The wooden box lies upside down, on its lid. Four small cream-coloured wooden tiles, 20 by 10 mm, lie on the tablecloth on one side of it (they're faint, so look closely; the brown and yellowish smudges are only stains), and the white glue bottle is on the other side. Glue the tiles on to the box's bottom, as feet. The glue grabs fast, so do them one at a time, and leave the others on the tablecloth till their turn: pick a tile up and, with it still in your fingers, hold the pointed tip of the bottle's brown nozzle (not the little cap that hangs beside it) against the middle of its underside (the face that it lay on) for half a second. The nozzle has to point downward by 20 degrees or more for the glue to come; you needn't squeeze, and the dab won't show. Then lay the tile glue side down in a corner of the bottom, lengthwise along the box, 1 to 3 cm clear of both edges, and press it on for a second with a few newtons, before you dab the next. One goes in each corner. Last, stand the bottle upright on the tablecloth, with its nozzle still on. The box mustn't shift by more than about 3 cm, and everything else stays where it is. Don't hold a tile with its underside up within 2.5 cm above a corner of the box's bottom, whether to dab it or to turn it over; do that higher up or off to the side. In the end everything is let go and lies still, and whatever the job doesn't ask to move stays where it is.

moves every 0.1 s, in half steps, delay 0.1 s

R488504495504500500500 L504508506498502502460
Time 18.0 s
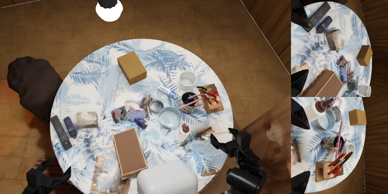C566 R592780332475557578595501530093e582771212 L399781295529559576594498466093e436761187

R479506492510502503500 L509518511498506502460
R449520478519504507500 L520542526494514506460
R430528469527504508500e490418335 L525562538489520507460e448482502
R414552449531506510500e497388325 L540580551485528509472e429480515
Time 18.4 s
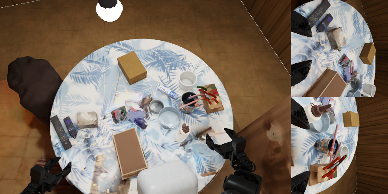C566 R583779331475542587596498528093e576766199 L402788300532562571591500459046e431760189

R398578442533506515500 L546594556483532511482
R387598453533504517500e489444435 L553598562483532511493
R385612461533504515500e491488487 L551596566485530511500
R400616474525502512500 L553592568485530509500
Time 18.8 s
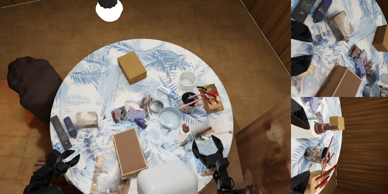C566 R567792325477517596597498523093e575755182 L410807311539573556581502441029e418759198

R419608488517500509500 L553592568485530509500
R454572503510502507500e517538545 L549586568487528509500
R477542508506500504500e537526537 L547582564487524509500
R486516505 L535568547491516507500
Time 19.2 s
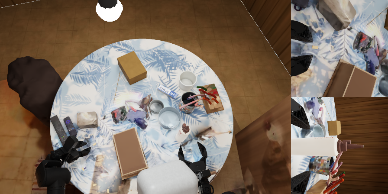C566 R556807324478507597598500522093e575760188 L419825324543580541569500427029e410760213

R492506503 L524556532496512504500
Re541500509 L511544515496506502500
Re553498510 L504532506
R492500499 L500516502
